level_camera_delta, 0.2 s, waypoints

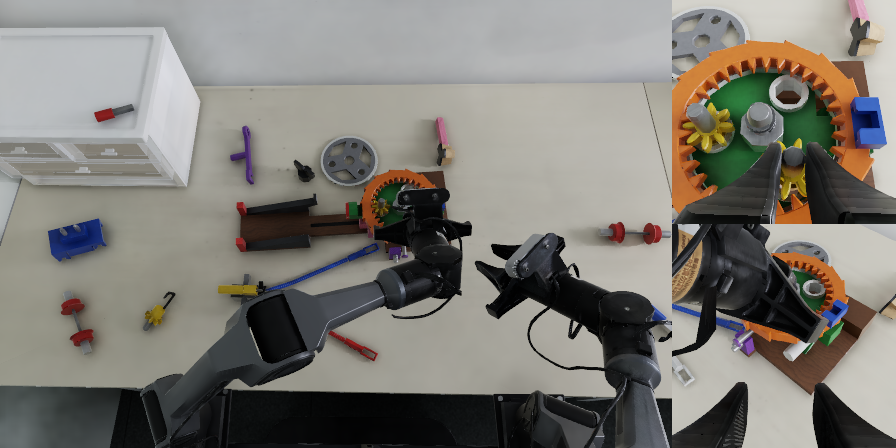R 220 798 253, -57 58 58, 72 2 69, 34. L 112 861 361, -4 71 70, 100 1 5, 12. Camera 989, -4 93 37, 100 4 0

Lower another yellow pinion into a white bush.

R500500500499501500501 L500505498500504501488
